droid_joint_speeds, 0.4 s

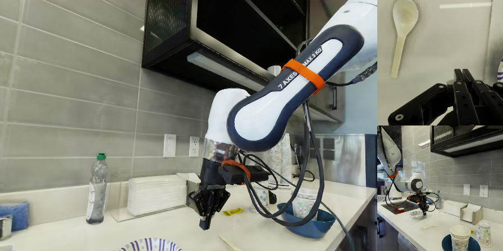R joints 22 11 -6 -127 -3 147 24, 569 168 81, 17 1 -98, 6 100 2, 2. Camera 235 532 289, 76 -65 8, -65 -75 7

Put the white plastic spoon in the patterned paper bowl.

[-0.10, 0.04, -0.08, 0.04, 0.10, -0.20, 0.13, 0.64]
